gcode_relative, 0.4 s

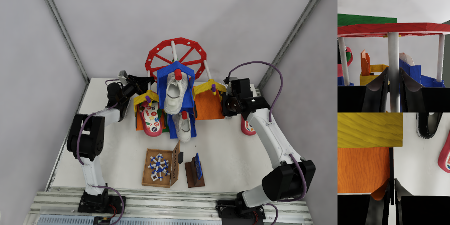R 382 -227 223, 63 8 -77, 11 -99 -1, 5. L 510 122 277, 72 -68 17, -5 20 98, 14. Camera -127 33 931, 57 0 -82, 3 -100 3

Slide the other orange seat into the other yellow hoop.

T1 G91 G1 X-3.8 Y0.1 Z-2.0 A-0.1 B0.8 C0.2 S39.6
T2 G91 G1 X0.0 Y0.1 Z0.0 A-0.1 B0.0 C0.0 S0.0
